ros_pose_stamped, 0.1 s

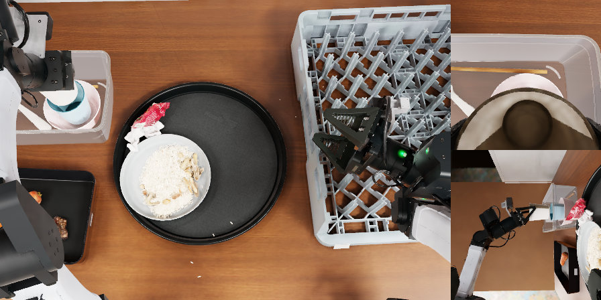R 327 -133 205, 48 87 -1, -2 0 -100, 93. L 462 359 175, 50 0 -86, 1 -100 0, 75. Camera 24 43 888, 36 -1 -93, -2 -100 0
right_pose: {position: {x: 0.3269, y: -0.1328, z: 0.2052}, orientation: {x: -0.686, y: 0.184, z: -0.170, w: 0.684}}
right_gripper: {position: 0.0927}
left_pose: {position: {x: 0.4617, y: 0.3587, z: 0.1751}, orientation: {x: -0.966, y: -0.007, z: -0.260, w: 0.001}}
left_gripper: {position: 0.0749}

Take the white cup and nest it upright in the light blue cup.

right_pose: {position: {x: 0.3270, y: -0.1328, z: 0.2051}, orientation: {x: -0.686, y: 0.184, z: -0.170, w: 0.684}}
right_gripper: {position: 0.0931}
left_pose: {position: {x: 0.4624, y: 0.3586, z: 0.1653}, orientation: {x: -0.966, y: -0.003, z: -0.257, w: 0.000}}
left_gripper: {position: 0.0706}
